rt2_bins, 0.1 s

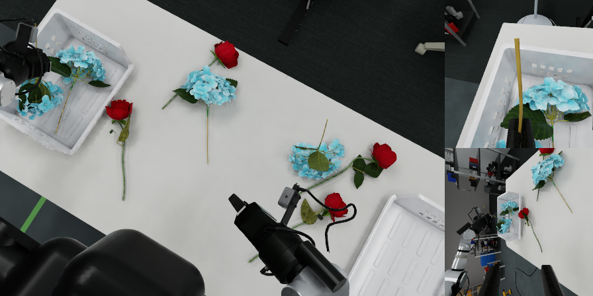R 294 -79 348, 31 81 -49, 3 -53 -85, 46. L 381 621 199, 63 24 -73, 23 -97 -12, 2. Camera 231 -73 1244, 17 10 -98, 51 -86 0

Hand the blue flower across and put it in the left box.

0 128 128 128 128 128 128 128 128 128 126 128 128 128 255
